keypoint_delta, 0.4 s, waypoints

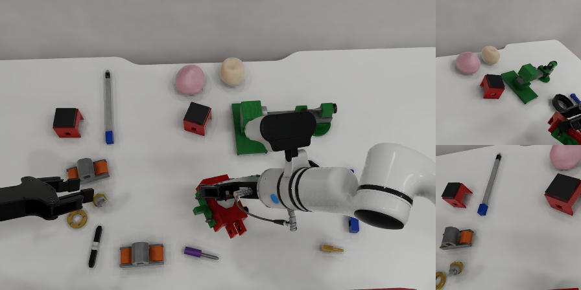R 3 700 269, -55 77 31, 82 44 37, 51. L -203 594 222, 70 59 40, 69 -43 -58, 34. Camera 796, 0 90 45, 100 0 0

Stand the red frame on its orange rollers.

R473506491575544528508491505 L470497512484532483483509506
